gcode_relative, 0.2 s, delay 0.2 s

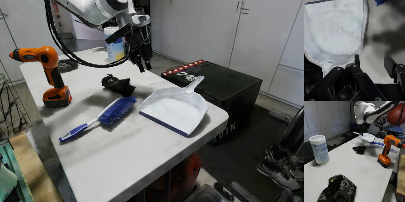R 627 -31 135, 0 -48 -88, -8 88 -48, 44. Camera 151 -583 450, 57 61 -55, 73 -69 -2

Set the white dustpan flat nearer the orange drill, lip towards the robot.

G91 G1 X0.1 Y-0.3 Z-1.8 A0.0 B-0.1 C0.3 S45.2
